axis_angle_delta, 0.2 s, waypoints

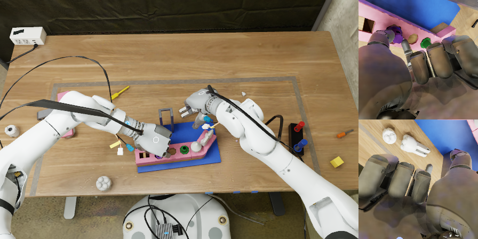R 519 -75 147, -8 -4 -100, -99 -14 9, 43, tips -67 -138 228, -63 -191 230, -31 -146 129, -10 -149 126, 9 -156 117. L 429 52 86, 26 -8 -96, -18 -98 3, 16, tips -48 151 216, -48 178 218, -20 149 122, 1 151 118, 20 157 110. Camera 107 0 1036, 42 -2 -91, -6 -100 0

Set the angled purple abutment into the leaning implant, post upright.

right position: 0.0 0.0 0.0; rotation: -0.88 0.08 0.48 0.2; gripper: 4.5; thumb: 0.0 0.0 0.0; index: 0.0 0.1 0.0; ring: 0.0 0.0 0.0
left position: 0.0 0.0 0.0; rotation: -0.39 -0.18 0.90 0.5; gripper: 0.0; thumb: 0.0 0.0 0.0; index: 0.0 0.0 0.0
